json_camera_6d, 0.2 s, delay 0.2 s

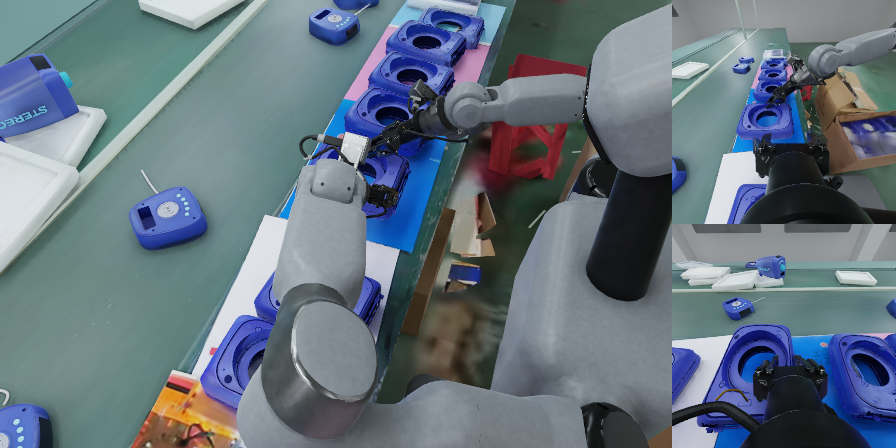R 70 -178 1271, -69 24 68, 35 -71 61, 34. L 72 -68 1025, 28 -8 96, 93 28 -25, 79. Camera 985, 0 -64 -77
{"right": {"position": [0.070, -0.178, 1.271], "rotation": [-0.631, -0.659, -0.409, 0.353, -0.713, 0.605], "gripper": 0.034}, "left": {"position": [0.072, -0.068, 1.025], "rotation": [0.248, -0.957, -0.150, 0.928, 0.279, -0.247], "gripper": 0.079}}

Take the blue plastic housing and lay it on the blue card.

{"right": {"position": [0.087, -0.202, 1.307], "rotation": [-0.630, -0.664, -0.403, 0.363, -0.711, 0.603], "gripper": 0.000}, "left": {"position": [0.064, -0.075, 0.993], "rotation": [0.241, -0.953, -0.185, 0.928, 0.282, -0.244], "gripper": 0.080}}
